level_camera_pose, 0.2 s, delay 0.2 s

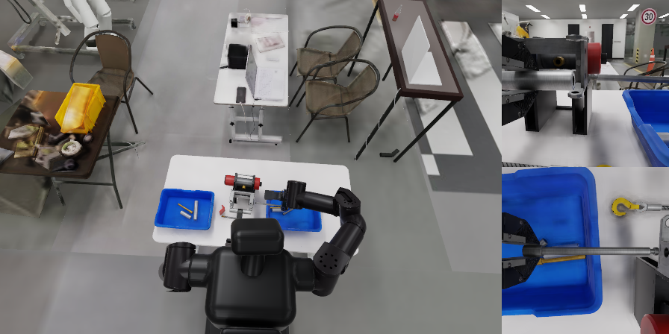R 212 1469 576, -2 99 15, 13 -15 98, 15. L -32 1467 537, 9 23 97, -1 97 -23, 24. Camera 1605, 2 87 49, 100 -2 0
R553867394498599515513485598015 L492867384509523597499597477024

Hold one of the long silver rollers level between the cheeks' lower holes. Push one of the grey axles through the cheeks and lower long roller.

R553867394498599516513484598000 L492866391508521597497598479000
